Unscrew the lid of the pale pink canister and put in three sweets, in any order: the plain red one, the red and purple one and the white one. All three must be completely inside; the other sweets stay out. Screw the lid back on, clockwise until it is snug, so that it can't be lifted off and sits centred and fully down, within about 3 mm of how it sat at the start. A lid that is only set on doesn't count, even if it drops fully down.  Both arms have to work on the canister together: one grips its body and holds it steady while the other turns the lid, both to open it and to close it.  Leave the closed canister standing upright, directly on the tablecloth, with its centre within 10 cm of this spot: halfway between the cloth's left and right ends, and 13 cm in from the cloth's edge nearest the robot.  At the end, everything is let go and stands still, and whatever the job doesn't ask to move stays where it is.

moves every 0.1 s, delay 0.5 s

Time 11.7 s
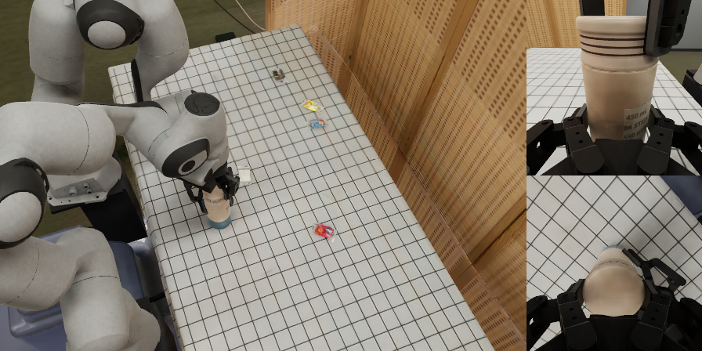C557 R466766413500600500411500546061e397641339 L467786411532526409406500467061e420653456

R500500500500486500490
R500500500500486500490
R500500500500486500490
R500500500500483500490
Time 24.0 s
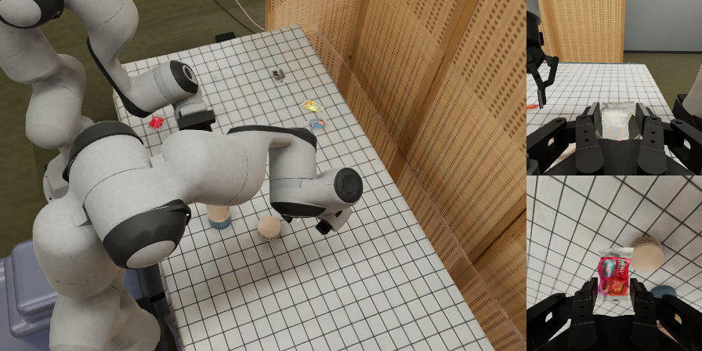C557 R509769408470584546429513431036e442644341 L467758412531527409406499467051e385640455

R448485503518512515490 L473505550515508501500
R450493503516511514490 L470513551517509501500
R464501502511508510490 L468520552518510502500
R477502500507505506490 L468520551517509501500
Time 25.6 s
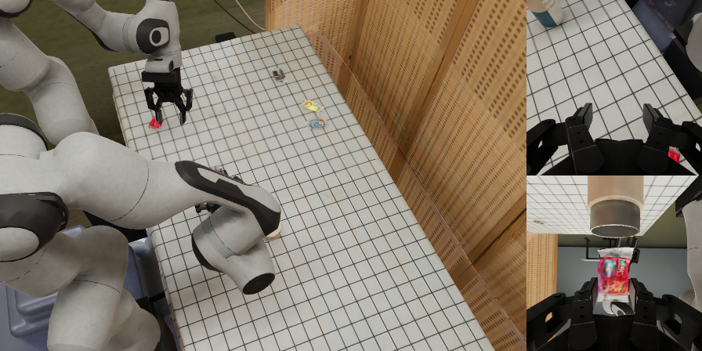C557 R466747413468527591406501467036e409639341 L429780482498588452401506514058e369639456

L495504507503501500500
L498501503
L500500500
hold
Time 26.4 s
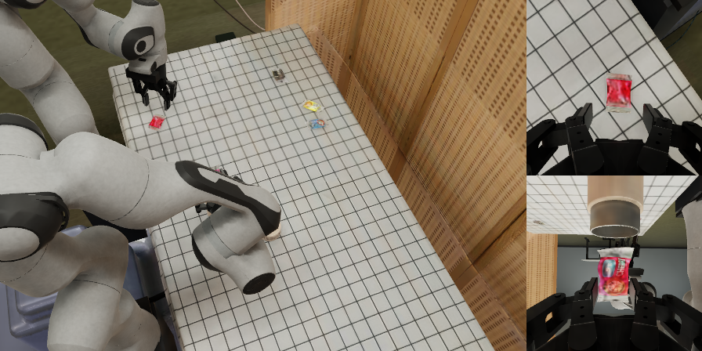C557 R466747413468527591406501467036e411639341 L415790505493597477404500528058e374639460

R500526501 L494522483
R501522501 L496522487500501499500
R501515501 L498519492
R501505501500501500522 L500513497
R500501501500501500522 L500509498
R500499500500500500522 L500504499500500500486
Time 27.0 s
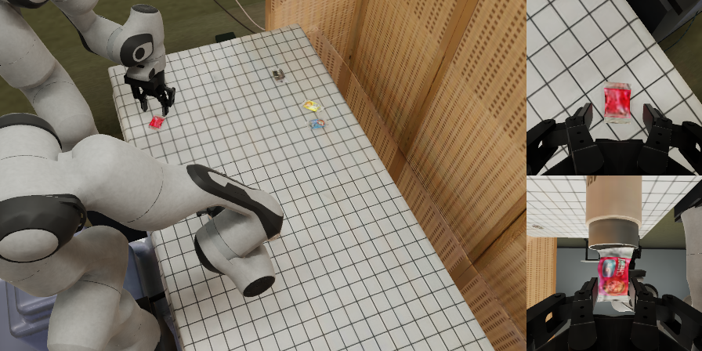C557 R465755413468527591406500466036e417639341 L413796500492597477405499530058e377640462

R500499500500500500515 L500502500500500500486
R500499500500500500507 L500502500500500500488
L501502500
hold
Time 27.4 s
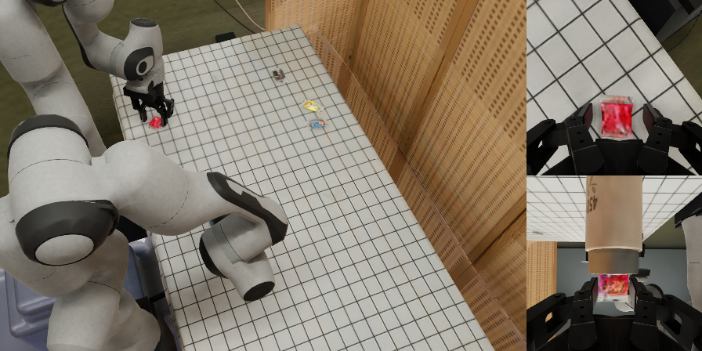C557 R466759413468527591406500467042e425640340 L412802498492597477405500531058e384641466

hold
L500501501500500500460
L500501501500500500460
L500501500500500500461
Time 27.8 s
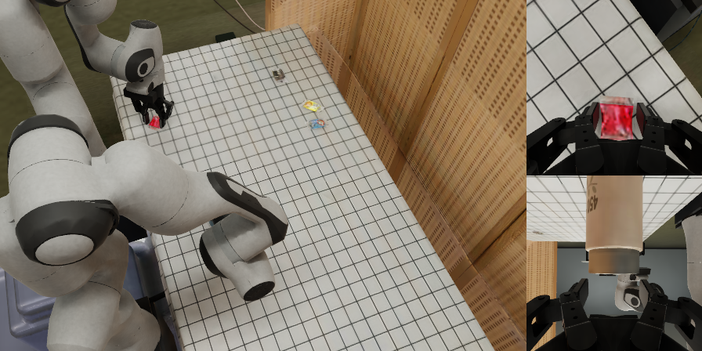C557 R466759413468527591406500467058e425640340 L412802497492597477405500531042e385641466

L500501500500500500462
L500501500500500500463
L500501500500500500463
R502498493498499498527 L500493500
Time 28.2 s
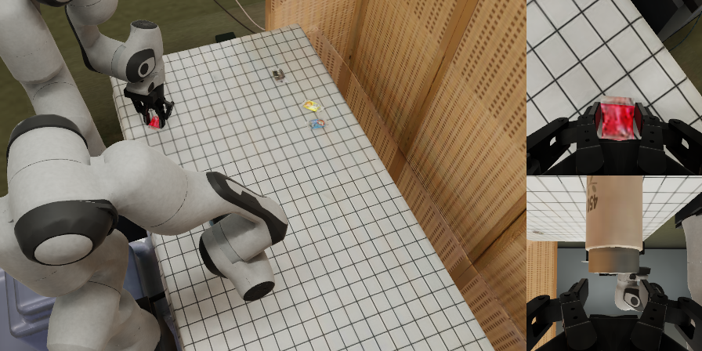C557 R466758413468527591406500467058e425640340 L412803497493597477405500531038e386641466

R505495486496498497527 L500485500498500500490
R512497478490496493524 L505471491493497500490
R516500476487494491516 L508463484490495500490
R522510483481492487507 L519461472486494500490
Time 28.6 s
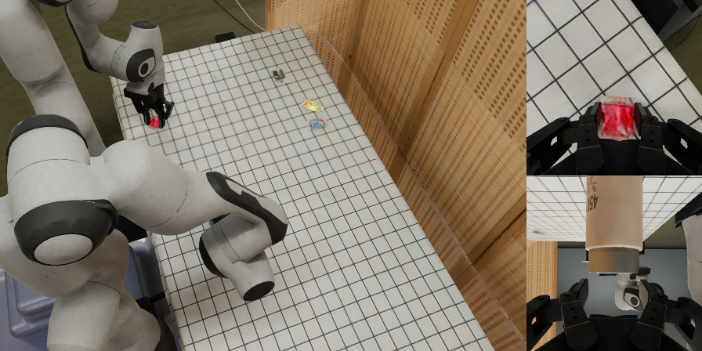C557 R466758413468527591406500467058e423640340 L412803497493597477405500531037e384641465

R525518490478490485500 L524464463484493500490
R526528499475489483500 L530467455481493499490
R526530503476489483500 L531469453482492499490
R528533502476490483500 L531469453481492499490
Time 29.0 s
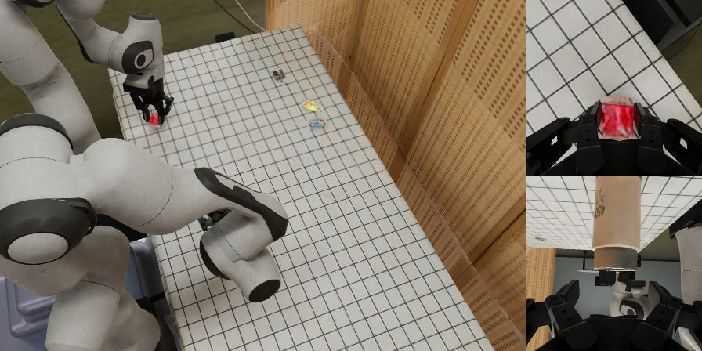C557 R470758406467541585408504462085e417639341 L414793494494595469404503527037e375640461

R529532502476490484500 L531469453481492499490
R530532502475490483500 L532468454481492499490
R528531502476490484500 L531469454482492499490
R518519502486494490500 L518482473489496500490
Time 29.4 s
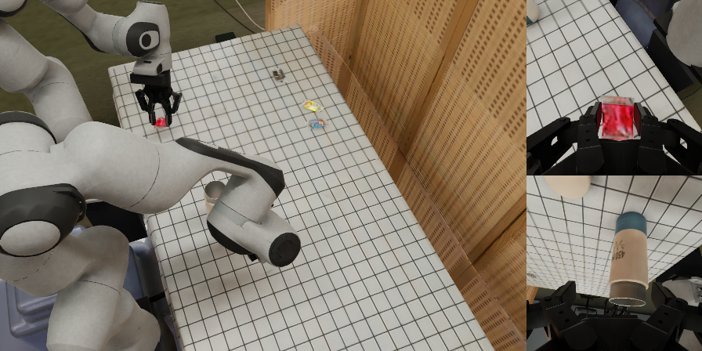C557 R479766403469571563415510448084e415639343 L423780479498586448402507517037e365639455

R516515500488495492500 L518482473489495500490
R513509499492496494500 L512488484492496500490
R514514503489496492500 L519480470489496499490
R511512503492496494500 L513488482493497500490
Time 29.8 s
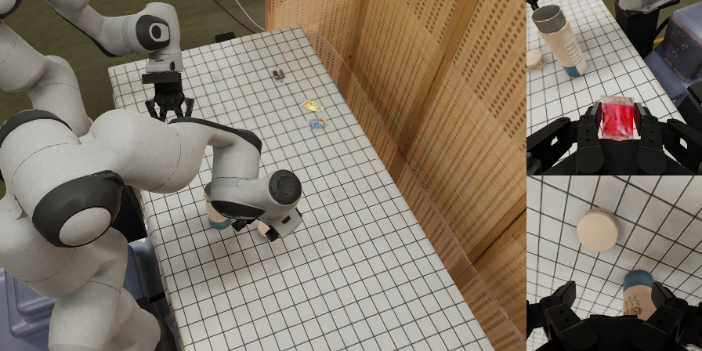C557 R491779403483594529427507432084e425640345 L436767459506568427401511502037e364640455

R512511501492497494500 L519480470488495499490
R509509501493497495500 L525475463485492500490
R507506501496498497500 L532472451480492499490
R502503502 L533479451480492500490
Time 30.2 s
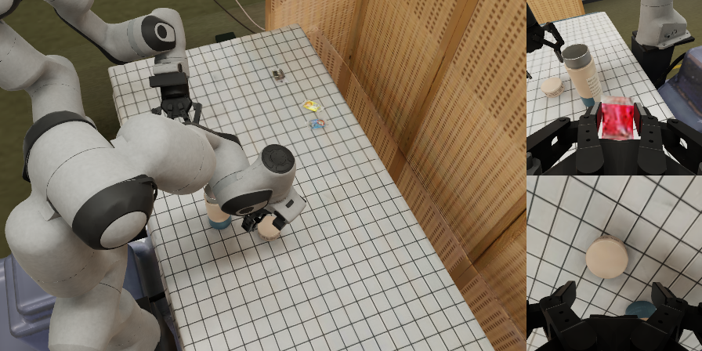C557 R497785404493599510433503426084e436643345 L444760447512555417401510493037e364640456

L532489456479491499490
L530496459480491499490
L522500471486493499490
L515501481491496499490
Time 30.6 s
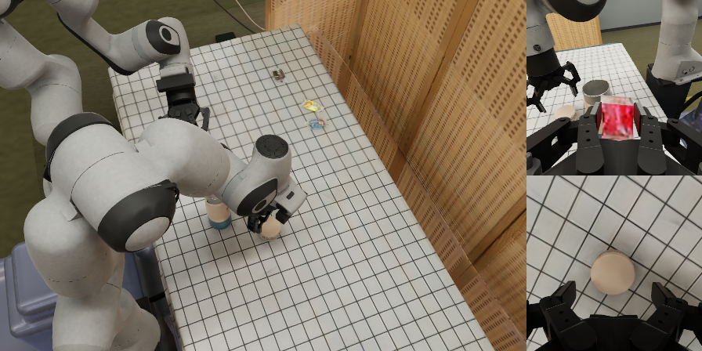C557 R500789404500600500436500423084e441644345 L453749431520536409402508482037e368639457

L507498494496498499490
L502499498
hold
hold
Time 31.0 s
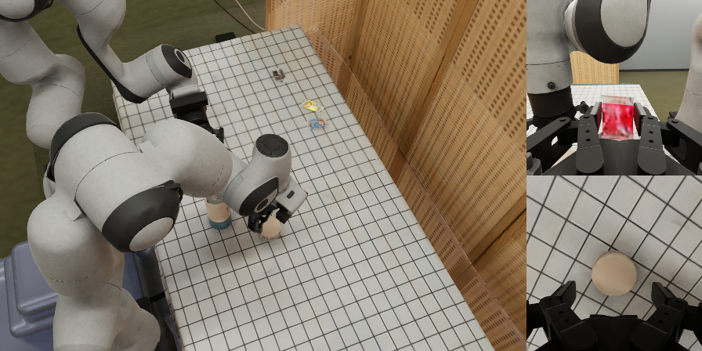C557 R500789404500600500436500423084e442645345 L465747414531510406405501469036e380639458

hold
hold
R501507500 L500504501
R501513499 L500509501
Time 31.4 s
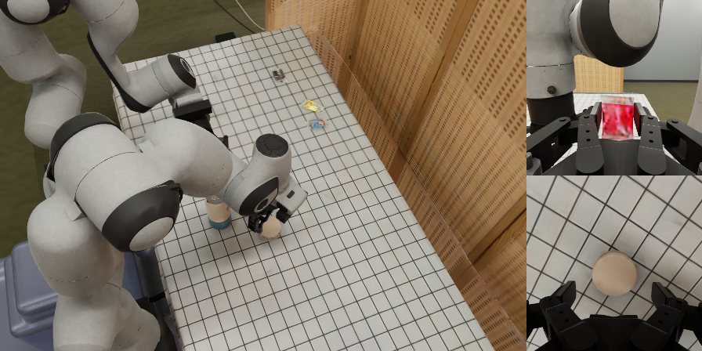C557 R500789404500600500436500423084e444645346 L466747412533506406406500467036e387640457

R501524499 L500520500
R501531500 L500526500
R501526501 L501523500
R502518501 L501515499
R503504500500500498460 L501505499499500500522
R500500501500500499460 L500501499499500500522
R499500501500500500460 L500500500499500500522
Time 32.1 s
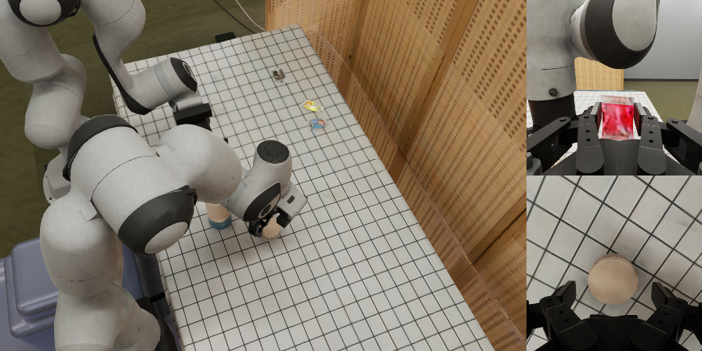C557 R500797403499600500436499423084e449648346 L466754413533507406406500467036e393641457

R500500499500500500460 L501500500500500500515
R500499500500500500460 L500500500500500500506
R500499500500500500460
R500500500500500500460
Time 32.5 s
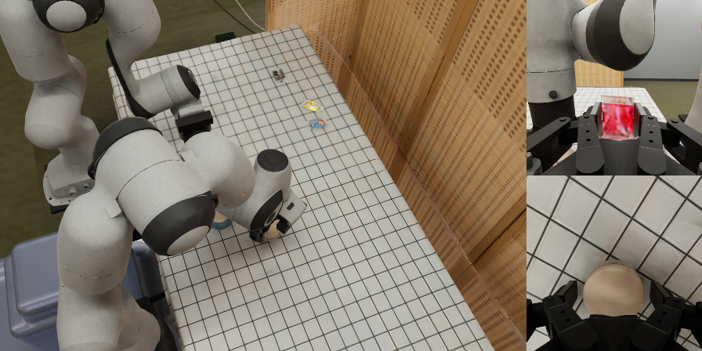C557 R501802404500600500436500423073e455651348 L466758413533506406406500467043e401644457

R500500500500500500460
R500491500 L498498506500500500527
R499483500 L495495512501500501527
R494464501 L491499522502500501524
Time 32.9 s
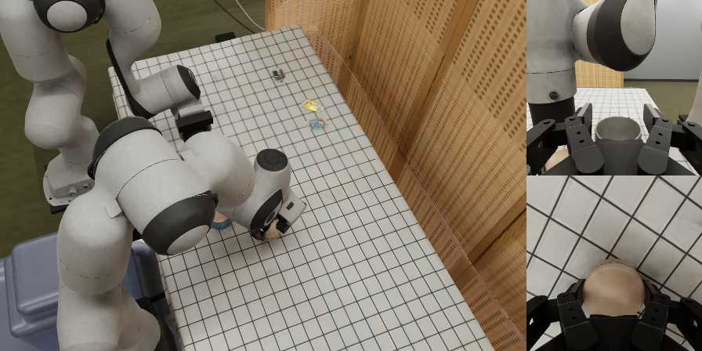C557 R501802403500600500436500423061e455651348 L466758413533506406406500467058e401644457

R487453502 L489504527504500501515
R480442503 L489524525507500503507
R477440504 L492537521509501503500
R474440505 L495546513509501503500
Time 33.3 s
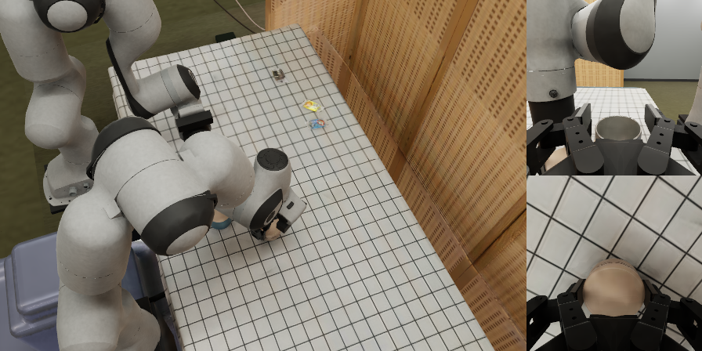C557 R501799404500600500436500423061e450649347 L466757415533506406406499467070e401644458

R474442505 L497545510508501503500
R468455506 L498533506506500502500
R463466507 L500520503503500501500
R456485509 L501508502
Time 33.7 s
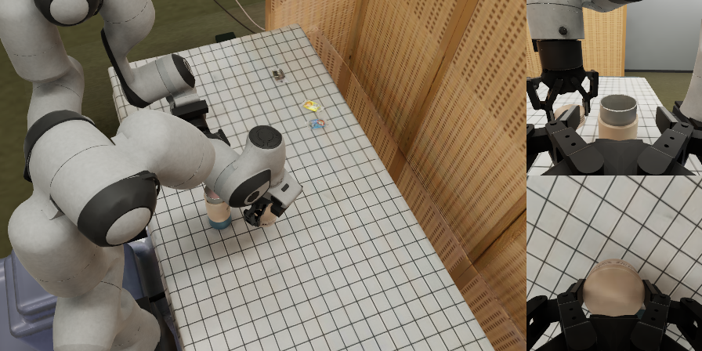C557 R495777405500600500436500423061e426642345 L462765425533517407406500466085e402645460

R453496510 L501503501
R464504508
R477503505
R494501501
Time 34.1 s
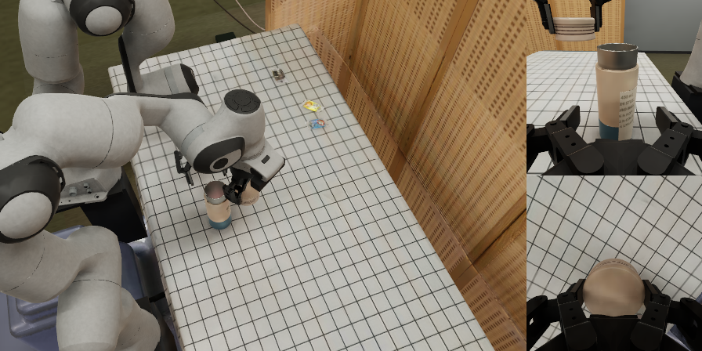C557 R482757409499600500437500422061e399641343 L461780428532525409406499467085e413649461

hold
hold
hold
hold
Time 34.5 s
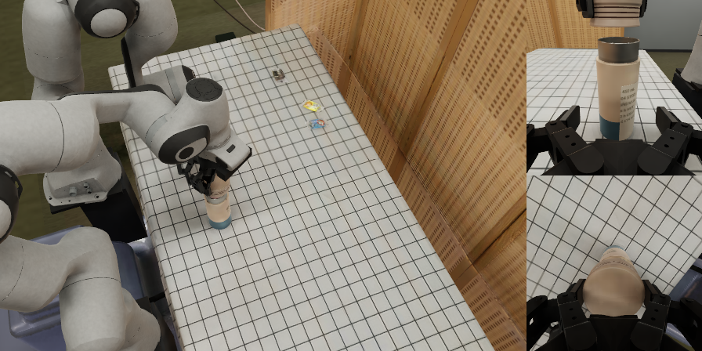C557 R466756413500600500437500423061e388643339 L461781428532526409406499467085e414650461

L502501495
L503503490
L507507479
L510510472
L512512468
L512512469
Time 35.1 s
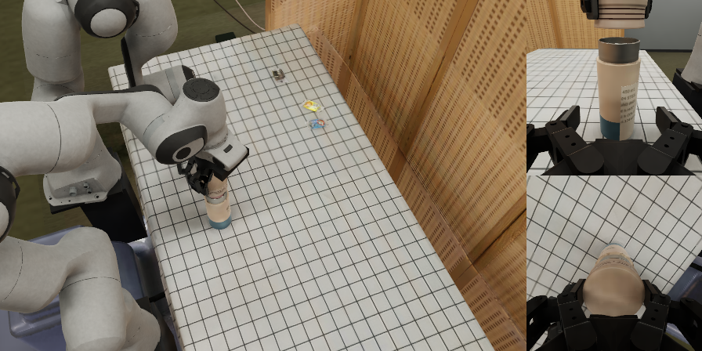C557 R466756413499600500437500423061e388644338 L461780428532525409406500467085e415650460

L509509479
L506506486
L503503496501500500460
L500502499501500500460
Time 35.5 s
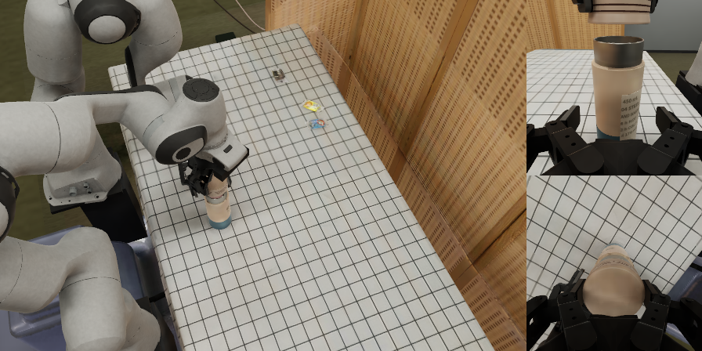C557 R466756413500600500436500423061e387644338 L464783417532525409406499467085e417652457

L499501500501500500460
L500501500500500500460
L499501500500500500460
L500501500500500500460
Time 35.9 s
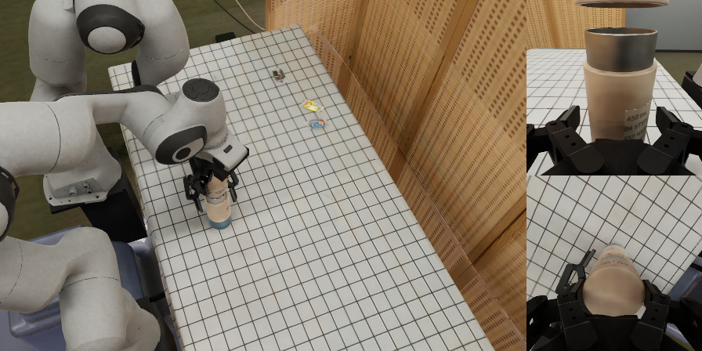C557 R466756413500600500436500423061e387644338 L467785410532526409406500467081e420653454

L500501500500500500460
R500503500 L500501500500500500460
R500506500
R500506501
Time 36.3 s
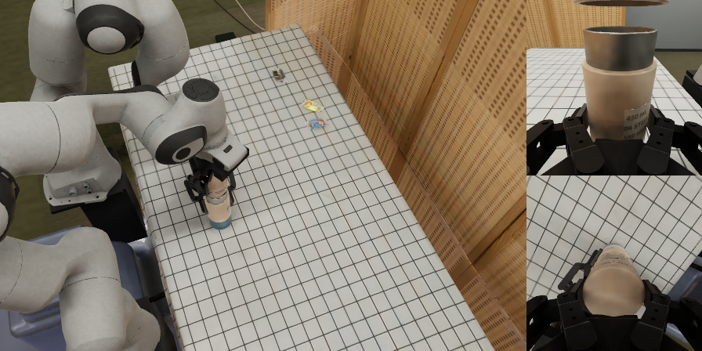C557 R466756413500600500436500423061e387644338 L467785410532526409406500467060e420653454

R501506502
R501506501
R500506501
R500507501
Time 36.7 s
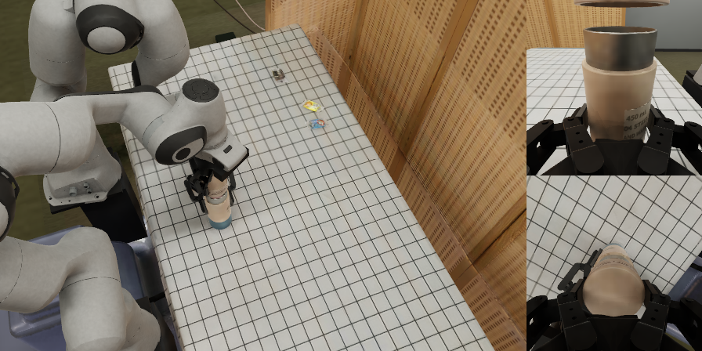C557 R466757412500600500436500423061e388644339 L467785410532526409406500467060e420653454

R500507501
R500507501
R500507501
R500507501
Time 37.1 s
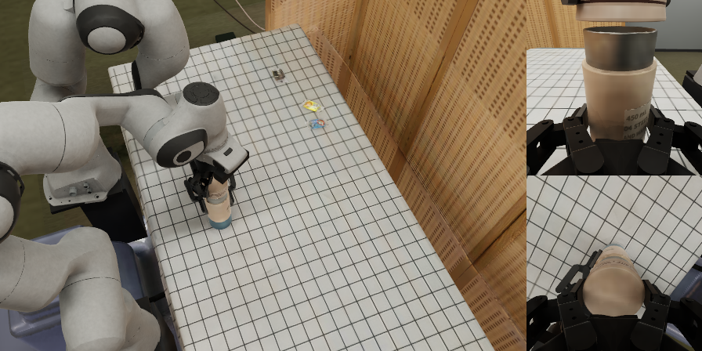C557 R466760412500600500436500423061e389643339 L467785410532526409406500467060e420653454

R500507501
R500507501
R500507501
R500507501
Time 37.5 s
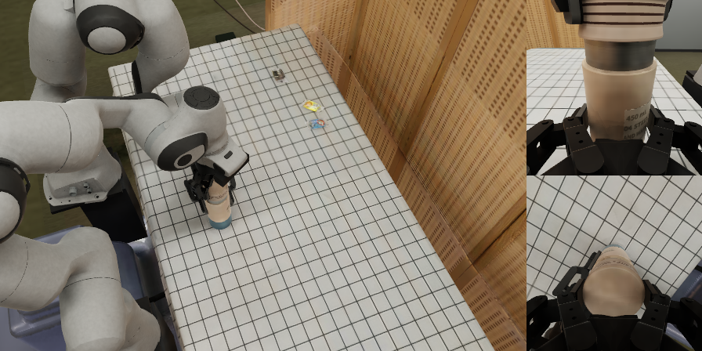C557 R466762412500600500436500423061e391643340 L467785410532526409406500467060e420653454

R500507501
R500507501
R500506501
R500504501
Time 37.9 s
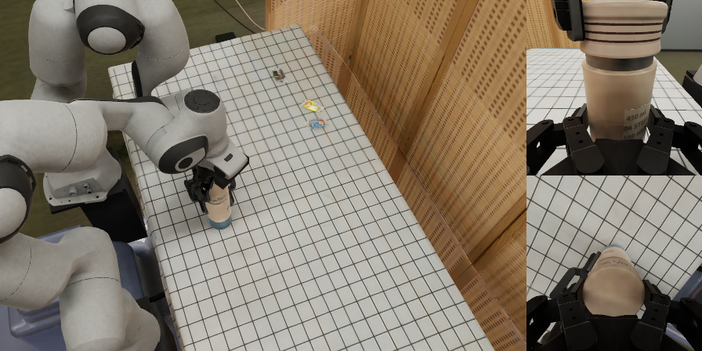C557 R466764412500600500436500423061e392642341 L467785410532526409406500467060e420653454

R500504501
R500504501
R500504501
R500500500
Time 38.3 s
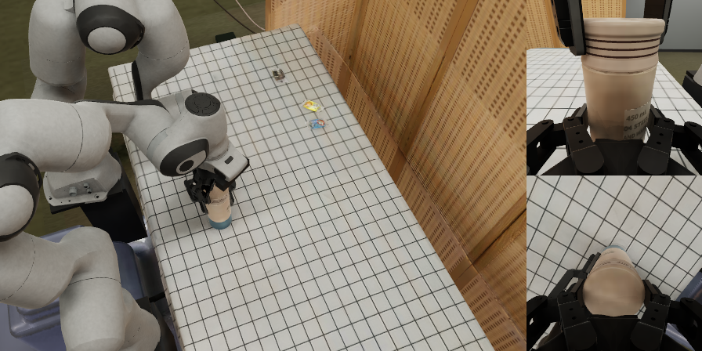C557 R466766412500600500436500423061e394642342 L467785410532526409406500467060e420653454

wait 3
R500500500500504500490
R500500500500508500490
R499500500500515500490
R499499500500521500490
R499499500500525500490
R499499501500527500490
R499500501500529500490
R499500501499532500490
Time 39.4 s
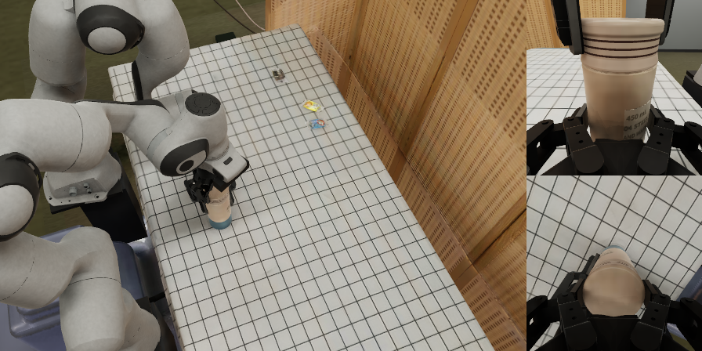C557 R466766413500600500427500432061e393642342 L467785410532526409406500467060e420653454

R499500500499532500490
R499499500500531500490
R499499501500526500490
R499500501500521500490
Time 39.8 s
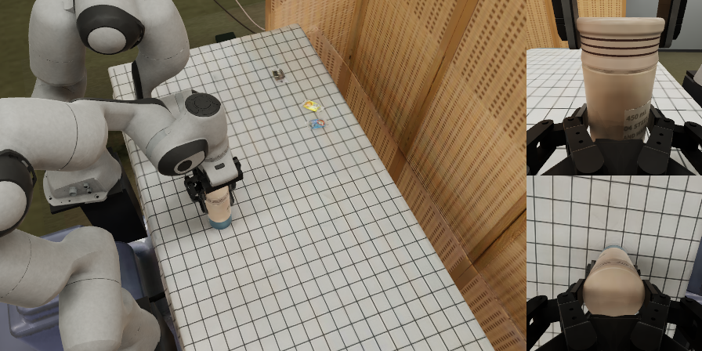C557 R466766413500600500406500467061e391643344 L467785410532526409406500467060e420653454

R499500501500517500490
R499499501500515500490
R499499501500515500490
R499499501500516500490
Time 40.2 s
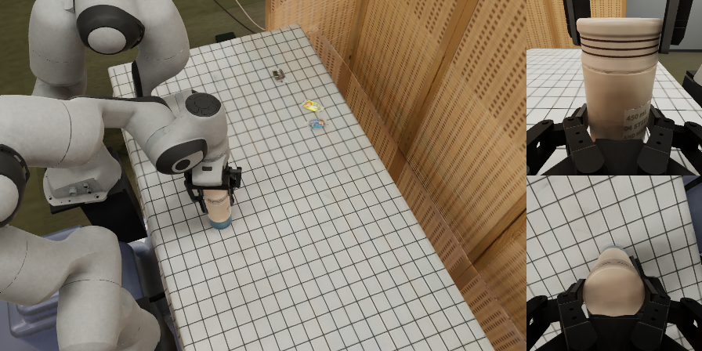C557 R466766412500600500401500512061e388644346 L467785410532526409406500467060e420653454

R499499501500515500490
R499499501500515500490
R499499501500512500490
R500500500500500500490
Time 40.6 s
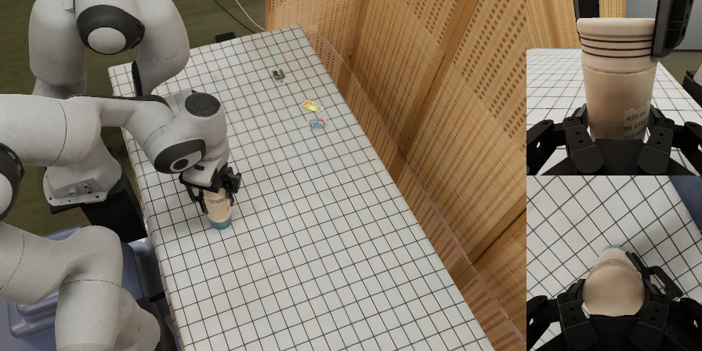C557 R466766412500600500407500536061e386645347 L467785410532526409406500467060e420653453

R500500500500500500490 L501501502
hold
hold
R499500500500500501524 L500501502
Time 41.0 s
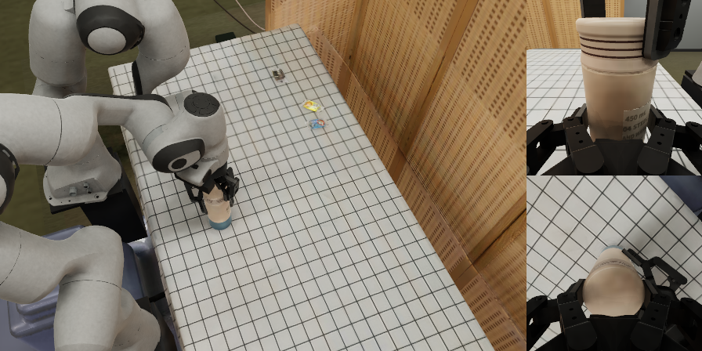C557 R466766413501600500415501553061e384646348 L467785410531526408405500468061e420653453

R499500500500499501524 L500501502
R499500500500499501524 L500501502501500501524
R500499501500499500518 L500501502501500501524
R500491500500499500509 L500501502501500500524
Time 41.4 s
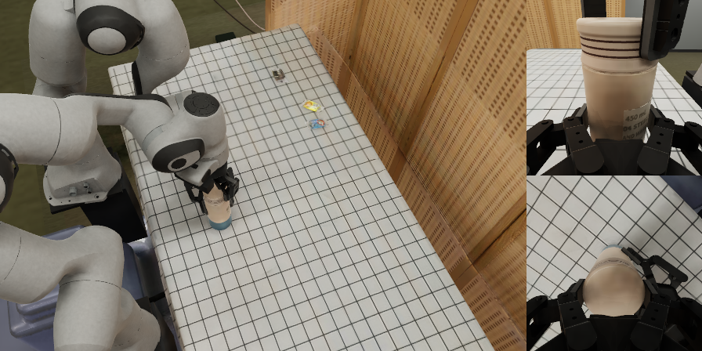C557 R466766413501600500415501552061e384647348 L467785410532525409406500467061e420653453

R500483499 L500497499499500499518
R502467495 L498496505499500500509
R502459492 L496496511
R502464491 L491492523
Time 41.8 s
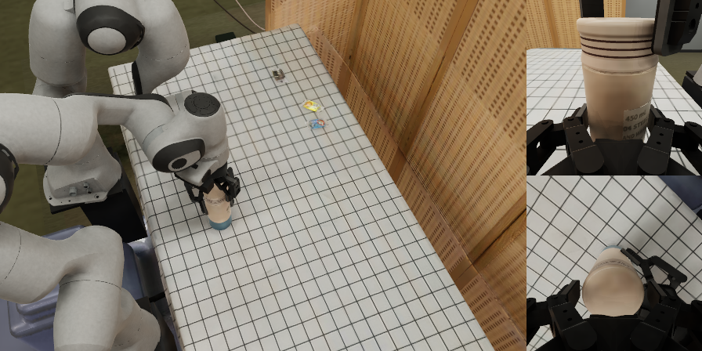C557 R466766413500600500415500552084e383647348 L467786411532527409406500467067e420653453

R502476493 L488488531
R501492496 L486487535
R501497498 L487487533
L490491522
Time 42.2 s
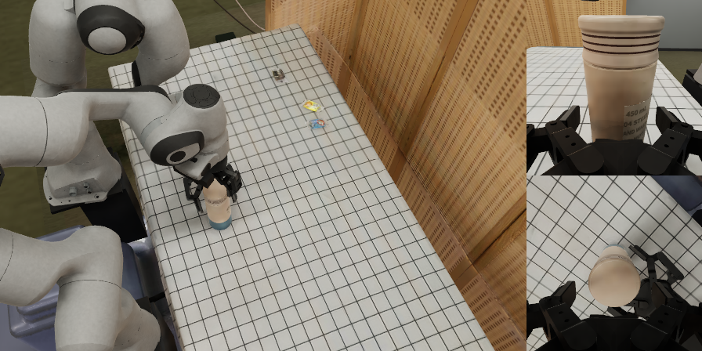C557 R467755411500600500415500552085e378649346 L466786412532527409406499467085e419653455

L493494515
L496497505
L499498501
L500498499
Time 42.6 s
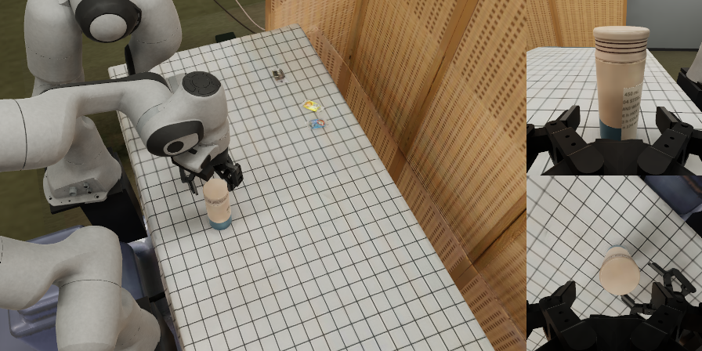C557 R467749410500600500415500552085e374650343 L462782426532526409406500466085e416651460

L500498499
L500498499
L500498499
hold
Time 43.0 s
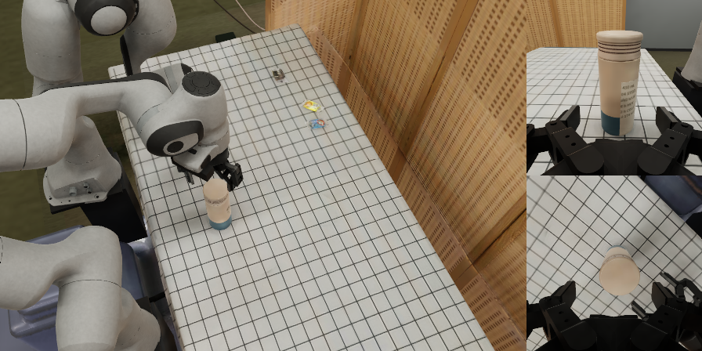C557 R467749409500600500414500552085e374650343 L460781430532526409406499467085e413650462

hold
hold
hold
hold
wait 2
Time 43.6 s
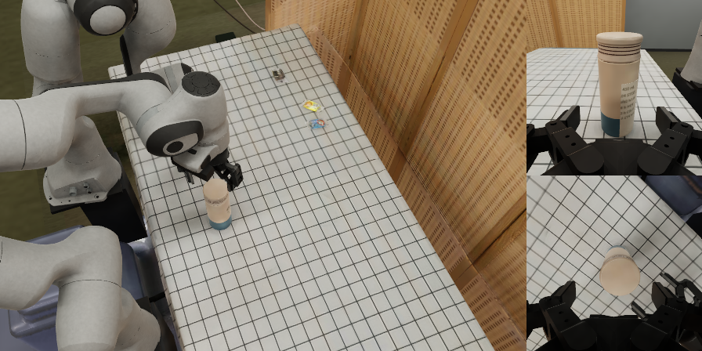C557 R467749409500600500414500552085e374651343 L460780430532526409406499467085e413650462

hold
hold
hold
hold
